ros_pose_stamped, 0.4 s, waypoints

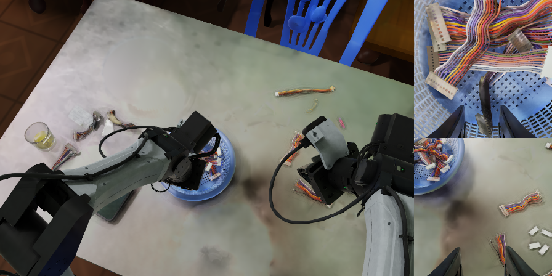R 262 -229 187, 43 38 -82, 65 -76 -2, 36. L 285 24 37, 18 -6 -98, -26 -97 1, 28. Camera 0 -42 872, 42 2 -91, 4 -100 0
right_pose: {position: {x: 0.2616, y: -0.2286, z: 0.1871}, orientation: {x: -0.896, y: -0.326, z: -0.279, w: 0.112}}
right_gripper: {position: 0.0356}
left_pose: {position: {x: 0.2847, y: 0.0237, z: 0.0367}, orientation: {x: 0.987, y: -0.130, z: 0.092, w: 0.017}}
left_gripper: {position: 0.0283}

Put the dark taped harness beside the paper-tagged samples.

right_pose: {position: {x: 0.2614, y: -0.2284, z: 0.1874}, orientation: {x: -0.896, y: -0.326, z: -0.279, w: 0.112}}
left_pose: {position: {x: 0.2850, y: 0.0223, z: 0.0471}, orientation: {x: 0.985, y: -0.129, z: 0.111, w: 0.010}}
left_gripper: {position: 0.0268}
